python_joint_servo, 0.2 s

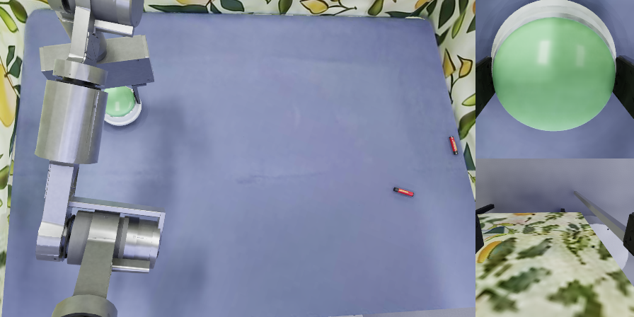R joints 39 24 148 116 -75 88 135, 263 -501 344, 1 -1 -100, -100 0 -1, 94. L joints -137 -90 106 -65 -13 111 -22, 630 408 48, -1 0 -100, 10 -99 0, 73. Camera 293 271 757, 26 -13 -96, -11 -99 10
right.servo_j([0.689, 0.425, 2.582, 2.022, -1.313, 1.530, 2.358])
right.gripper.move(0.094)
left.servo_j([-2.395, -1.573, 1.851, -1.138, -0.223, 1.945, -0.380])
left.gripper.move(0.073)

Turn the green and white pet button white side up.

left.servo_j([-2.432, -1.588, 1.729, -1.172, -0.352, 2.046, -0.380])
left.gripper.move(0.062)
